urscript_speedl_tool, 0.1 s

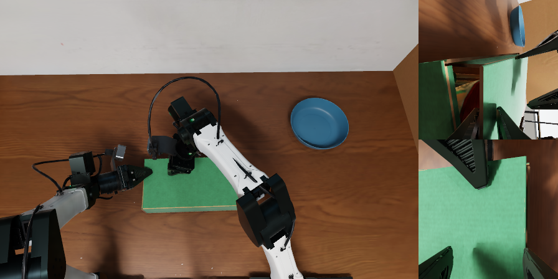R -104 783 266, -47 87 -17, -3 18 98, 54. L -180 808 249, 88 33 35, 39 -92 -11, 13. Camera 896, 1 91 41, 100 -1 0

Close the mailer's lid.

speedl(in_tool([-0.092, -0.006, -0.030, -0.12, -0.16, -0.10]), a=5) # right
rq_move(173) # right
speedl(in_tool([0.000, 0.000, 0.000, 0.00, 0.00, 0.00]), a=5) # left
rq_move(230) # left
